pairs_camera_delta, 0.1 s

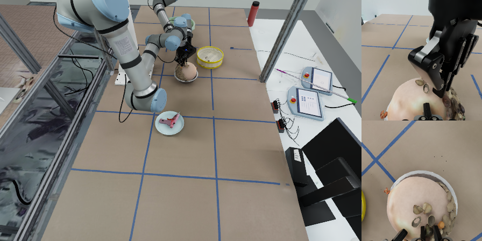R 13 -405 1320, 4 47 88, -70 64 -31, 18. L 41 -435 1350, 1 100 4, -100 1 -1, 0. Camera 995, 0 -58 -82

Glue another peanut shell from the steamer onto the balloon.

R: position x=+0 y=-4 z=-6 rotation rx=+0.1 ry=+0.0 rz=-0.1 grip=+1 | L: position x=+0 y=+0 z=+0 rotation rx=+0.0 ry=-0.1 rz=+0.0
